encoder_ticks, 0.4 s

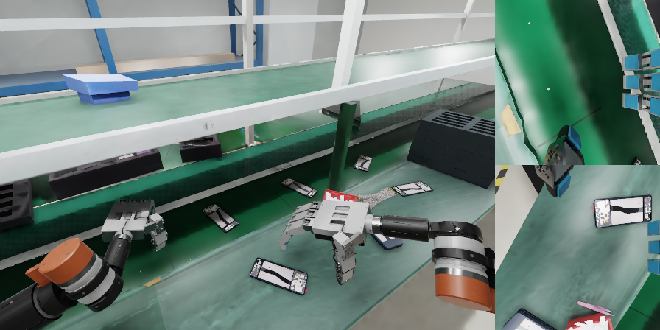R joints 159 -63 8 97 44 -24 -159, 522 -196 102, -7 -25 -97, -90 -40 17, 141, tips -101 -33 150, -162 -198 128, -135 -219 125, -105 -237 123. L joints -130 -71 -33 103 37 -77 117, 633 323 66, 1 12 -99, 74 67 9, 90, tips -102 51 143, -125 156 144, -98 175 142, -67 186 140. Torso joints 450. Base. Camera 122 0 649, 85 2 -52, 1 -100 -2
3855,1334,2142,3156,2549,1780,236,141,-101,-33,150,-162,-198,128,-135,-219,125,-105,-237,123,574,1239,1673,3214,2471,1176,3383,90,-102,51,143,-125,156,144,-98,175,142,-67,186,140,450,0,0,2048

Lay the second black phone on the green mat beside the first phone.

3855,1334,2142,3156,2549,1780,236,141,-101,-33,150,-162,-198,129,-135,-219,125,-105,-237,123,667,1348,1451,3220,2557,959,3402,92,-102,51,143,-125,156,144,-98,174,142,-67,186,140,450,0,0,2048
